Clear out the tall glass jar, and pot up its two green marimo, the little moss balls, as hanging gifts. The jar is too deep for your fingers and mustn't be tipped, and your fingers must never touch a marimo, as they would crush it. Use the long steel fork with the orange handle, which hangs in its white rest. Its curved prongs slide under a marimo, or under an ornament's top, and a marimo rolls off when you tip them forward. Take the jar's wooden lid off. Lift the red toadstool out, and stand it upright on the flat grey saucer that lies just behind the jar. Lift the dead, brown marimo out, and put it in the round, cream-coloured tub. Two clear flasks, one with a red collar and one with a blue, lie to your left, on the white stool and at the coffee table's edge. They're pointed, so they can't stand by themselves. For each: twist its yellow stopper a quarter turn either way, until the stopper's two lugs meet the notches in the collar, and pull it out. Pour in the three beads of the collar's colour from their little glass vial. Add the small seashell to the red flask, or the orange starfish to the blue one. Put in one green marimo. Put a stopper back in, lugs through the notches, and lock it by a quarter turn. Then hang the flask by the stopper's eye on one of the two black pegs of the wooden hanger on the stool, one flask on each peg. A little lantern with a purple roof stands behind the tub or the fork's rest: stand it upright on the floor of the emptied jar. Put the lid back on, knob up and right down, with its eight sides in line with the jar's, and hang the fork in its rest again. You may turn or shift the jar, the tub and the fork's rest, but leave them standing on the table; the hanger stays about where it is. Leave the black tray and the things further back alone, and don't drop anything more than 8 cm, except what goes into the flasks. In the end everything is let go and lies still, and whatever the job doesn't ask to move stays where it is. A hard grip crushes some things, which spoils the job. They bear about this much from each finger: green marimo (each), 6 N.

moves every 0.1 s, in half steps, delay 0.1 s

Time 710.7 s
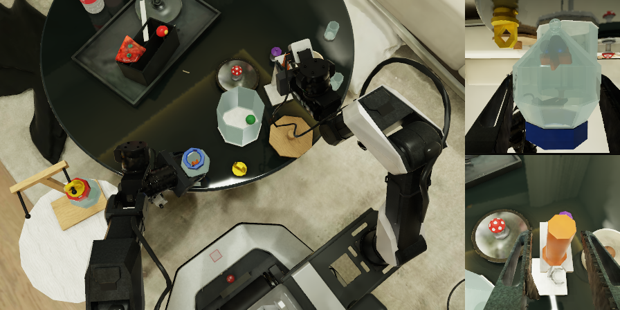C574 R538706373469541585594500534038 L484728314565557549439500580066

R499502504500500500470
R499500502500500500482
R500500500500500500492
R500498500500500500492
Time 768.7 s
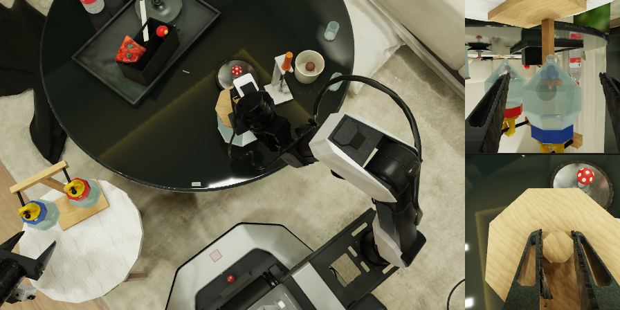C574 R509712349462560570588501547022 L393725269523556579404499528078

R502508497 L493494467
R502508494 L494492475
R501508496 L497494478
R501508496 L496496479
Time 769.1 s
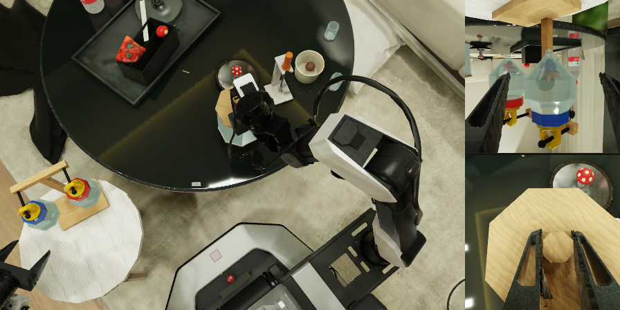C574 R509712349462560571588501547022 L392723265523556579404499528078

R501506498 L496498479
R501506498 L496498479
R501506498 L496496479
R501506498 L496498485
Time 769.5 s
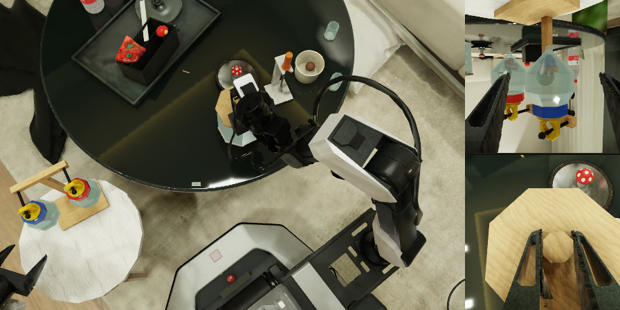C574 R509712349462560571588501547022 L391721262523556579404499528078

R501504498 L500502490
R501504498 L500506493
R501504498 L499506494
R501504498 L501506496
R501504498 L500506493
R501504498 L499504494
R500504497 L501504496
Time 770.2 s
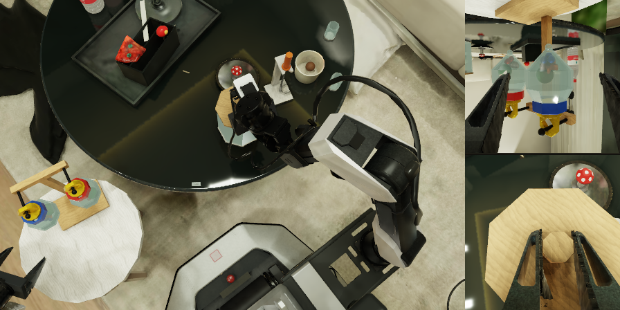C574 R509712349462560571588501547022 L391721261523557579404500528078

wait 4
R500500500
R499498502
R499498502500500500524
R500498500500500500524
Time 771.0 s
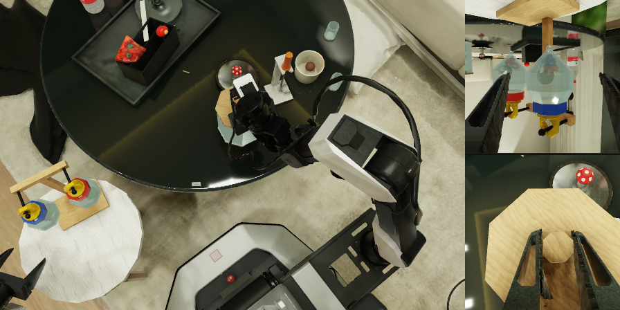C574 R509712349462560571588501547022 L391721260523557579404500527078

R499494504502502501518
R502492507
R504492508
R504492508
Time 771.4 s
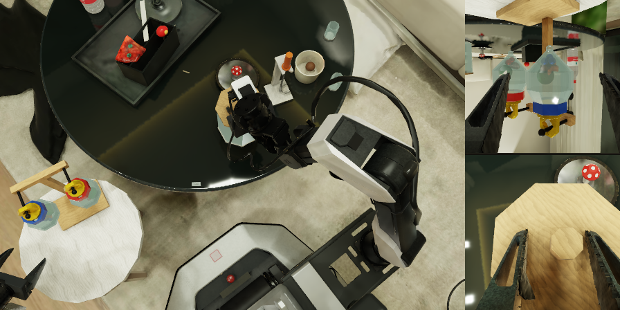C574 R508713348461561569588501548044 L391721260523557579404500527078

R502492507
R501488506
R499484502
R504446488
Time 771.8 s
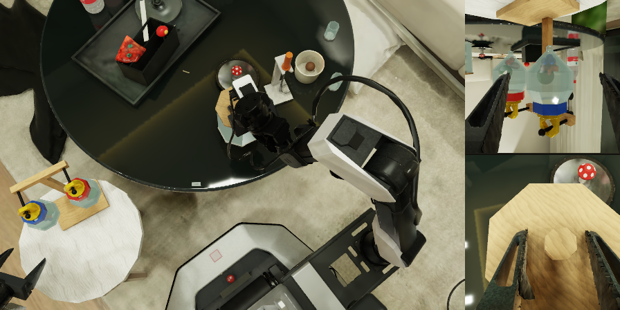C574 R509713348463561570588500547044 L391721260523557579404500527078

R509410474
R513376462505498506500
R513368452507496510500
R508410466507498508500
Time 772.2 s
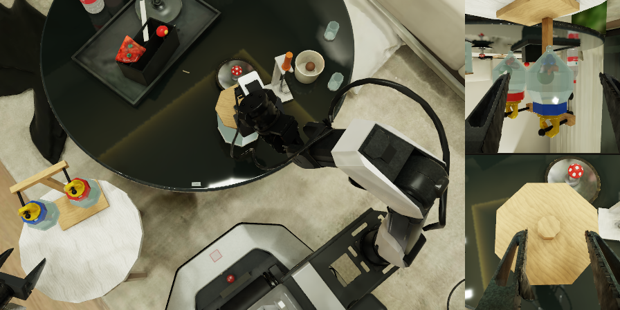C574 R514701343465564569589499546044 L391721260523557579404500527078

R498450486505498506500
R492484497
R494492498
R493490500
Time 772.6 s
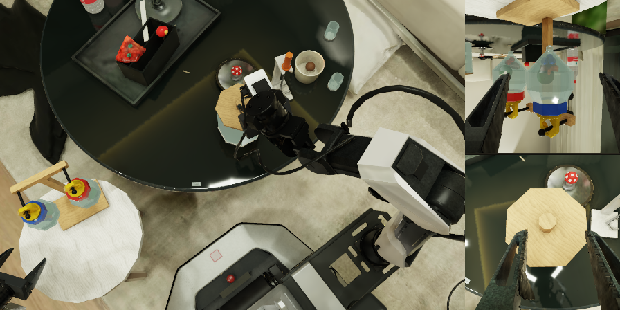C574 R515694340464562570589500546044 L391721260523557579404500527078

R493490500
R493492500
R496494499
R497496500
hold
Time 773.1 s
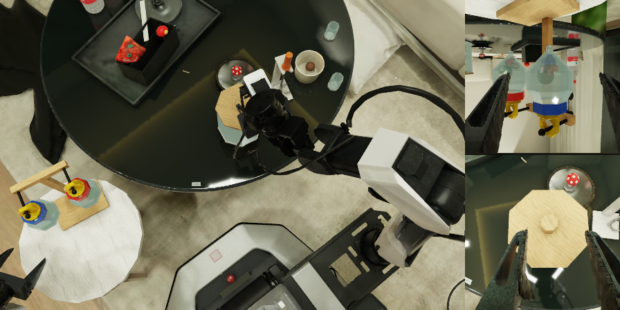C574 R514693340463561570588500547044 L391721260523557579404500527078

hold
hold
hold
hold
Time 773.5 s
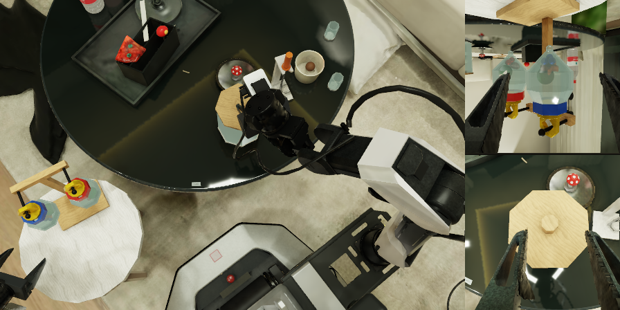C574 R514693340463561570588500547044 L391721260523557579404500527078

hold
hold
hold
hold
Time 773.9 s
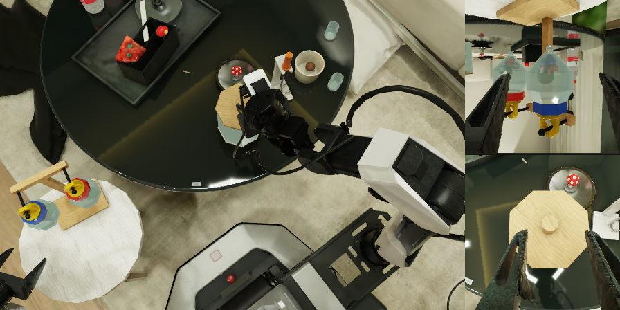C574 R514693340463561570588500547044 L391721260523557579404500527078

hold
hold
hold
hold
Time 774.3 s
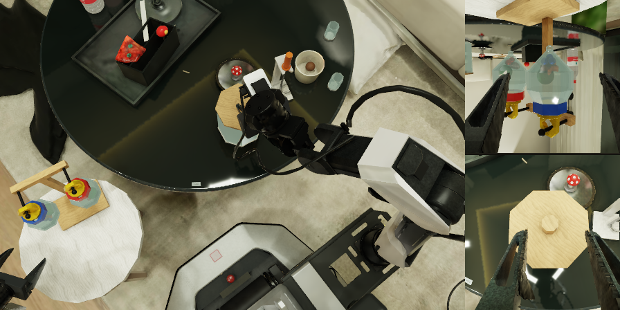C574 R514693340463561570588500547044 L391721260523557579404500527078

done
